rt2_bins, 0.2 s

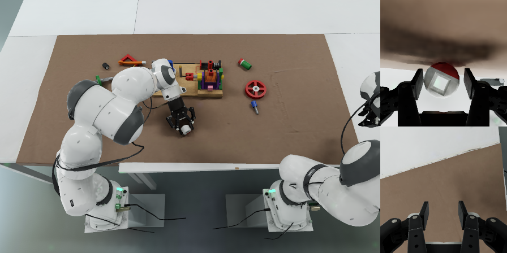R 269 -708 142, 0 -1 -100, -96 29 -1, 47. L 276 39 18, -76 -36 -54, 46 -89 -5, 59. Camera -179 1 1049, 42 2 -91, 0 -100 -2

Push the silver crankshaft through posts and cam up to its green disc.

0 128 128 128 128 128 128 119 128 128 128 128 128 128 86
